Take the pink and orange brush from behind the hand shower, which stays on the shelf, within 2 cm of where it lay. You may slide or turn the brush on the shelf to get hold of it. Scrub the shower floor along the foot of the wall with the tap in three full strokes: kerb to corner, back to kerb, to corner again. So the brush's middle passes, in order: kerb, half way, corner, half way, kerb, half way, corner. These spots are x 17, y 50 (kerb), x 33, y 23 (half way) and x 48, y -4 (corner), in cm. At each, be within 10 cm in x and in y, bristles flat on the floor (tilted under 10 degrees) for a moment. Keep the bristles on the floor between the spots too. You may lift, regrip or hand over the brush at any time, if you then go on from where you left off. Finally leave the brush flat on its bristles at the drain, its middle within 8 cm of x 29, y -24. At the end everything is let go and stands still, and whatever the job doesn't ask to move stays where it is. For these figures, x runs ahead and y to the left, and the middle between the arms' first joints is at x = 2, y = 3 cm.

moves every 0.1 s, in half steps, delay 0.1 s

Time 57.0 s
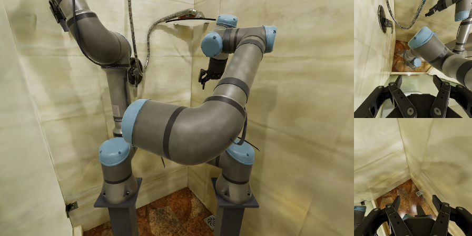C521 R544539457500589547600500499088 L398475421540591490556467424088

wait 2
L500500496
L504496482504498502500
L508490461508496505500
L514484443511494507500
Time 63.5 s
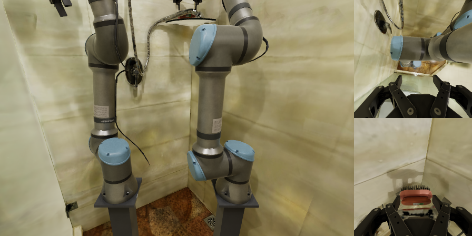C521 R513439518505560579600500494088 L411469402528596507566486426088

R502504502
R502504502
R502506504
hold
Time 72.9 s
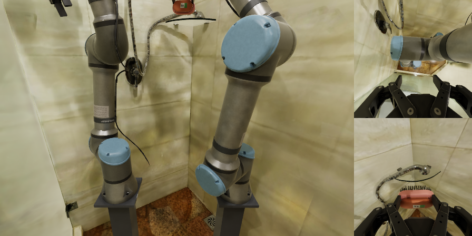C521 R506446475521560577595505471084 L411469402528596507566486426088

R484680496474516517490
R487692487472516517490
R492702479472520517490
R497708468470522517490
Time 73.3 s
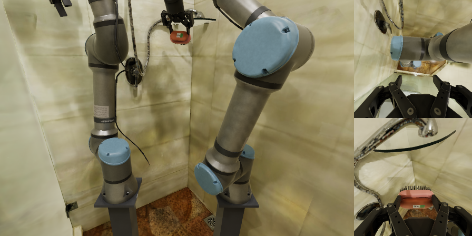C521 R503479474521574564591509460084 L411469402528596507566486426088

R504712458470524517490
R509712449470526517490
R514708441472526515490
R517700435472528513490
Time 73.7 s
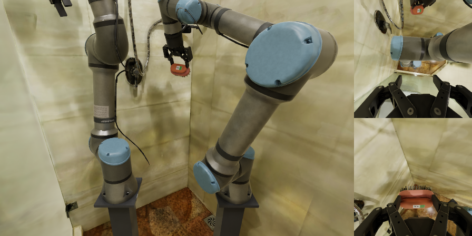C521 R504518466521586546583509445084 L411469402528596507566486426088

R519688432475526511490
R519672430477526510490
R519652432479522508490
R517628437481520506490
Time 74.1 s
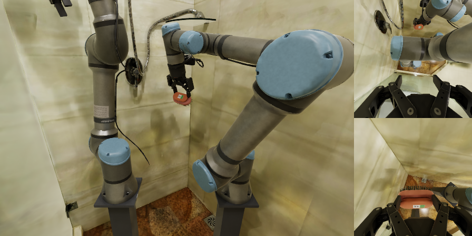C521 R507551454520594528572505431084 L411469402528596507566486426088

R514604447485518505490
R510576461490514503490
R506546477494508501490
R503520490
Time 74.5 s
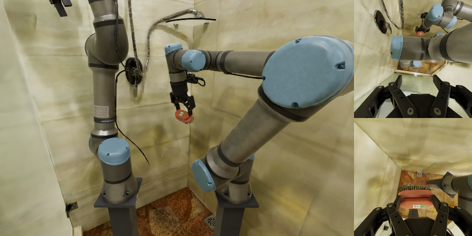C521 R510569445520596518565500424084 L411469402528596507566486426088

R500506496
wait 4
R498502502
R491508509500502502490
R482520522500506504490
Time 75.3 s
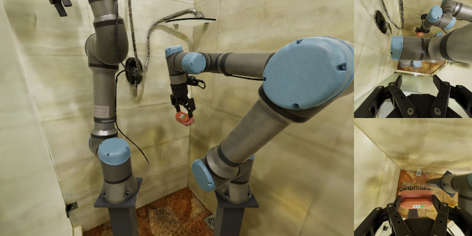C521 R510571444520597517564500423084 L411469402528596507566486426088

R470532533501510506490
R459544542501512506490
R451556549501514508490
R444570557501516510490
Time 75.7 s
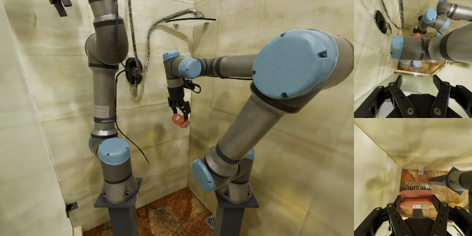C521 R504577450517597517559503420084 L411469402528596507566486426088

R440582560501518510490
R436592560503520512490
R434604557501522512490
R434614556501524514490
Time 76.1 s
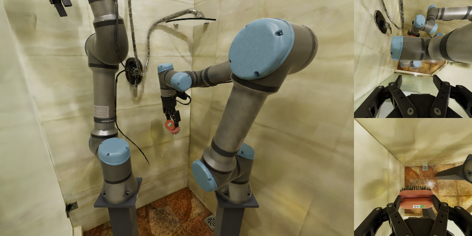C521 R493592461512598516549508413084 L411469402528596507566486426088

R434624552501526514490
R435632544500528516490
R438640534500528516490
R443644524498528516490
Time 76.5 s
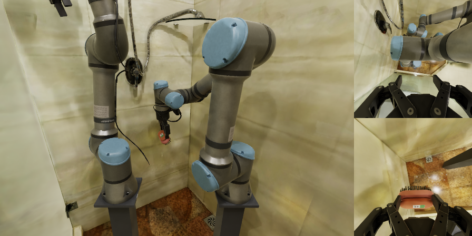C521 R481614470505599515533513407084 L411469402528596507566486426088

R448648515498528516490
R455648505496528516490
R462646494496528516490
R470640483496528516490
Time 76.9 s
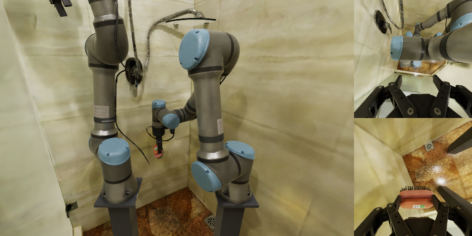C521 R472641473498599514515514402084 L411469402528596507566486426088

R475636473494528517490
R481630466494528516490
R488622459494526516490
R495610453495526514490
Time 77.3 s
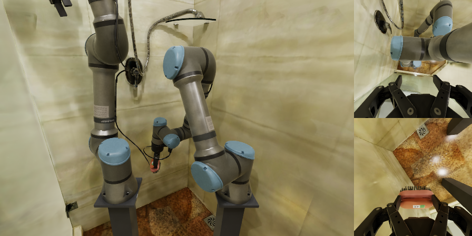C521 R467665468489599512496512401084 L411469402528596507566486426088

R499600448493524513490
R502590446493522513490
R504578446495520512490
R507568448495518512490
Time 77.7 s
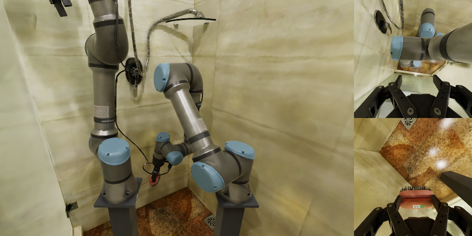C521 R467682459483598511480507402084 L411469402528596507566486426088

R507556450495518510490
R509548455493516509490
R508538461495514508490
R509530467495510506490
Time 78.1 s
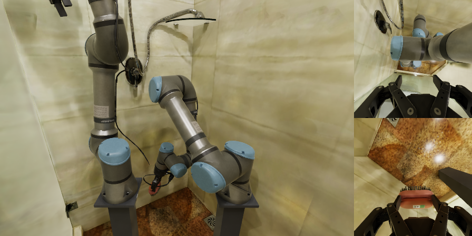C521 R468692450477597510470503405084 L411469402528596507566486426088

R506522477498506504490
R504512484
R501506492
R502502496
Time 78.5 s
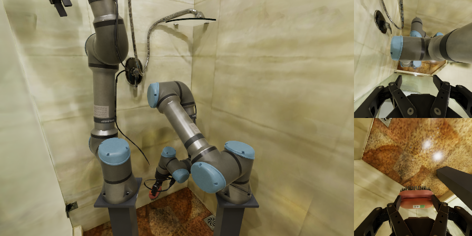C521 R469696447475596509466500406084 L411469402528596507566486426088

hold
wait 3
R495510508500504500490
R481534526502510500490
R463570550506518503490
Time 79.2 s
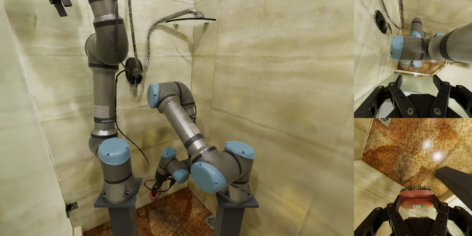C521 R469697447476597509465500406084 L411469402528596507566486426088

R449608569510526505490
R442640576511534507490
R438662574513538511490
R443676563515540514490
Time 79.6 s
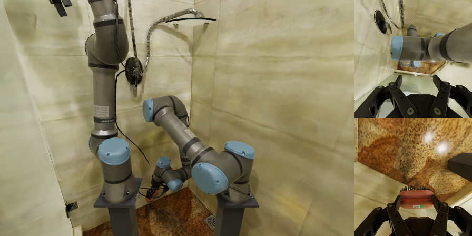C521 R460717459475595519449504414084 L411469402528596507566486426088

R453678545514540516490
R465674529512540517490
R479658512510538519490
R490634499510532519490
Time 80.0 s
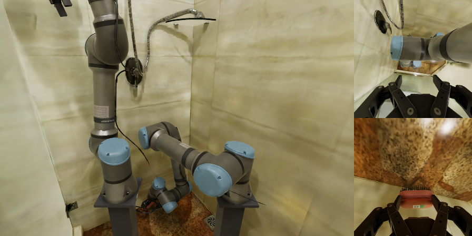C521 R452748467472590534429504430084 L411469402528596507566486426088

R499600494509524515490
R501562494505516509490
R500526498502508504490
R500506500
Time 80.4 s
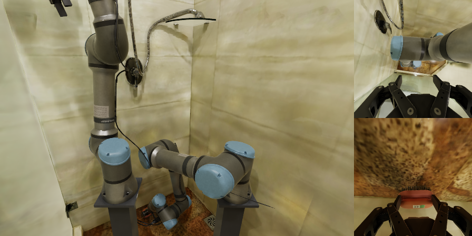C521 R451765466470586542419501441084 L411469402528596507566486426088

hold
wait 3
R498504500
R500506500
R500508500
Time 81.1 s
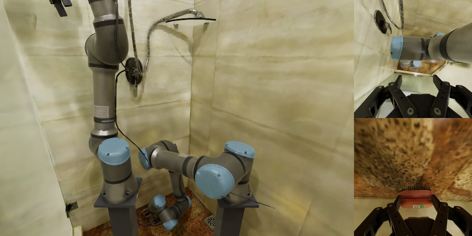C521 R451766466470585542419500441084 L411469402528596507566486426088

R500508498
R500508500
R500508498
R500508500
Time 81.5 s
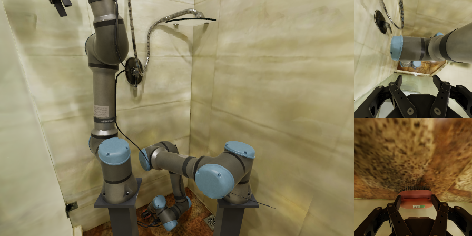C521 R451767466470585542419500441084 L411469402528596507566486426088

R500506500
R500506500
R500506498
R500506498
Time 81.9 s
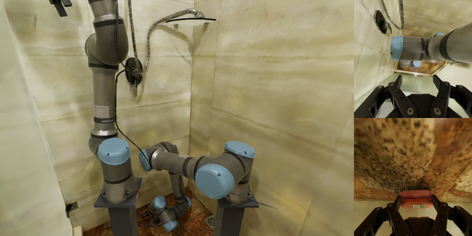C521 R451768466470585542419500441083 L411469402528596507566486426088

R500504498
R502506500
R500506500
R500506500
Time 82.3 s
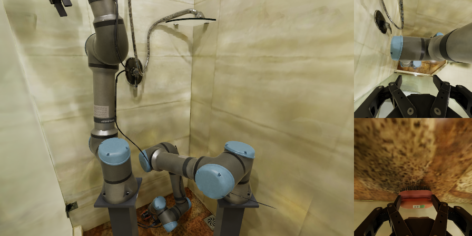C521 R451769466470585542419500441083 L411469402528596507566486426088

R500506500
R502504500502500500514
hold
hold
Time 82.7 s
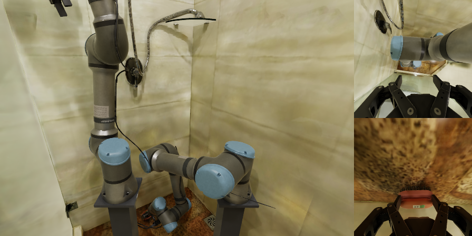C521 R451770466470585542419500441085 L411469402528596507566486426088

hold
hold
hold
hold
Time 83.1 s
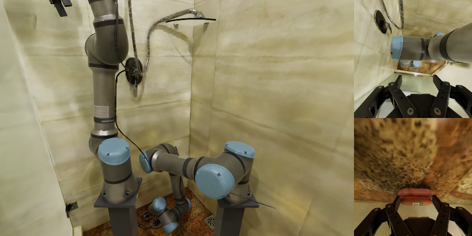C521 R451770466470585543419501441087 L411469402528596507566486426088

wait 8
R498488500494500495500
R498476502489500493500
R498470502485500490500
R498478504479500486500
R498488504474498481500
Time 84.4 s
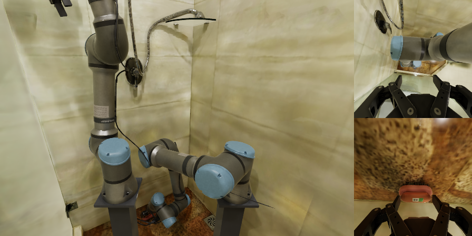C521 R451767466474589537419501441087 L411469402528596507566486426088

R495490506470498479500
R497490506470498479500
R497488506470498479500
R497490506470498479500
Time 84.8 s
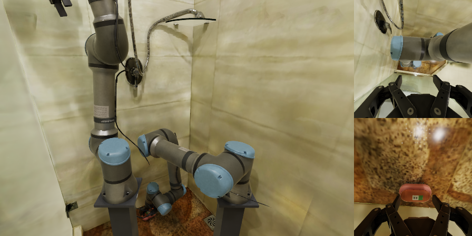C521 R451765467486597520420501440087 L411469402528596507566486426088

R495490506472498479500
R493490507472498479500
R495490506483454486500
R497494506493410493500
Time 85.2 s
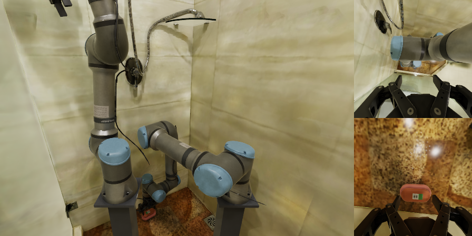C521 R450764467499600502422500437087 L411469402528596507566486426088

R500498502500376500500
R500498502500376500500
R500498502500378500500
R500500500500378500500
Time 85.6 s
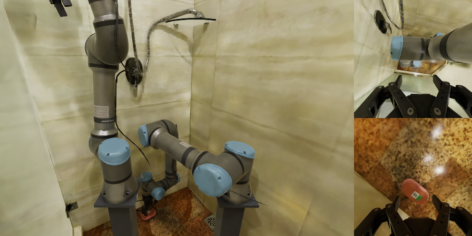C521 R450763468500600500483500401087 L411469402528596507566486426088

R500498500500378500500
R500498500498376500500
R500498500498422500500
R500498502500466500500
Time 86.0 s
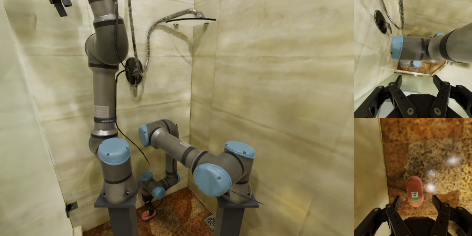C521 R450763467500600500555500417087 L411469402528596507566486426088

R498498504
hold
hold
hold
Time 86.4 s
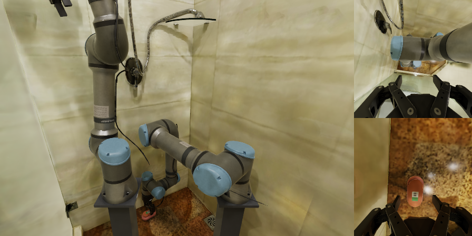C521 R450763468500600500561500421087 L411469402528596507566486426088

R500510500500502500479
R500518500500504500479
R500526500500506500480
R502524500500504500494
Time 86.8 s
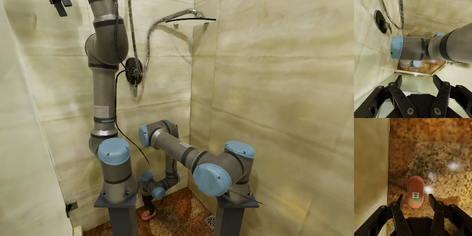C521 R449765468500600500560500420069 L411469402528596507566486426088

R502522500
R502520498498502500500
R502518500
R502518498498504500500
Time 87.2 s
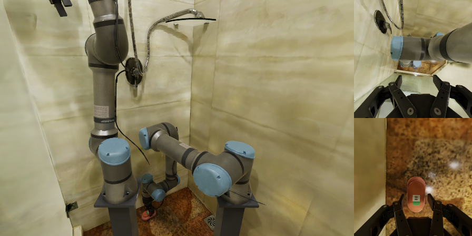C521 R449769468500600500559500419066 L411469402528596507566486426088

R502516498
R502514498
R502512498500502500500
R502512498
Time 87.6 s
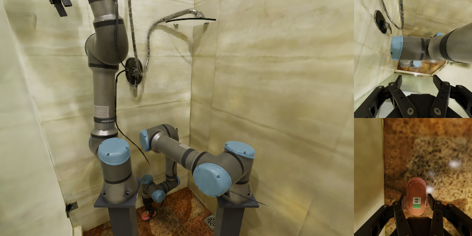C521 R449771468500600500558500419066 L411469402528596507566486426088

R502512498
R502510500
R502510498500502500500
R502508498
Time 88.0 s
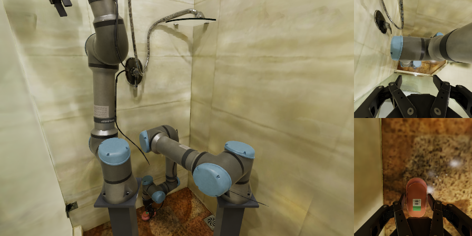C521 R449773468500600500557500418066 L411469402528596507566486426088

R502508498
R502506500
R502508500
R502508498500502500500
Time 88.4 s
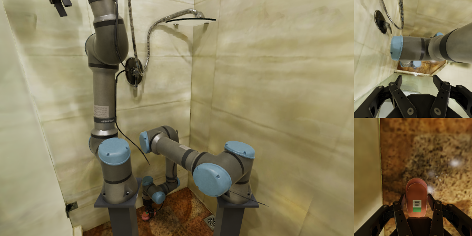C521 R449774468500600500557500418066 L411469402528596507566486426088

R504508498
R502506498
R502500500500502500460
R502496498500502500460
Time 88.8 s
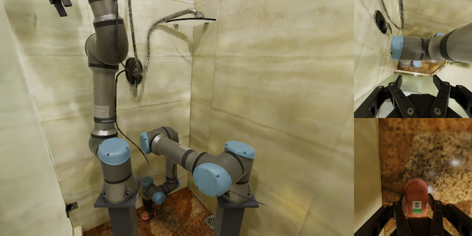C521 R449775468500600500556500417066 L411469402528596507566486426088

R502496498500500500460
R502496500500500500460
R500498502500500500460
R500498502500500500460
